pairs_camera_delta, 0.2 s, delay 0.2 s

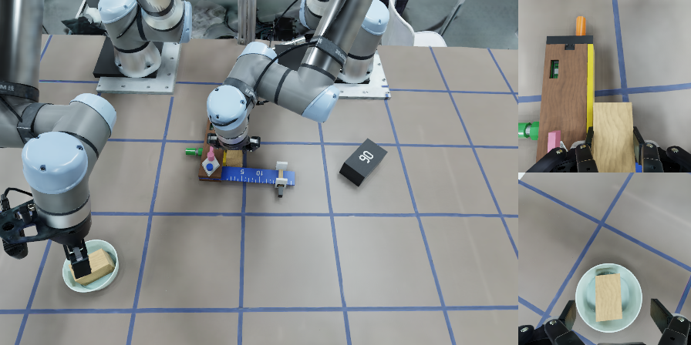R -380 167 661, -32 61 72, -52 -75 41, 87. L -68 -66 907, -3 20 98, 100 7 1, 45. Camera 803, 5 -51 -86

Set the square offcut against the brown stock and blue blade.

R: position x=+0 y=+0 z=+0 grip=+1 | L: position x=+0 y=+2 z=+1 rotation rx=+0.1 ry=+0.0 rz=+0.0 grip=-40
